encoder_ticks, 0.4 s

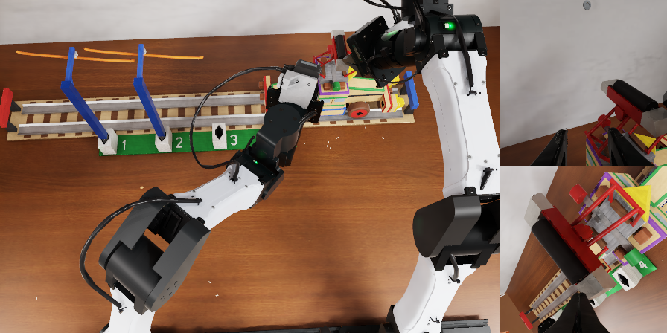R joints 1 117 124 -66 -22 57, 496 -180 258, 47 39 -79, -62 -50 -61, 0. L joints -42 119 75 44 -20 0, 486 -101 242, 93 -36 0, -36 -93 1, 28. Camera 29 22 899, 37 -1 -93, -4 -100 0
2060,3379,3456,1298,1796,2701,0,1575,3398,2897,2552,1816,2050,28

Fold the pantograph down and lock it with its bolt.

2060,3379,3456,1298,1796,2701,0,1523,3506,2872,2691,1791,2074,28
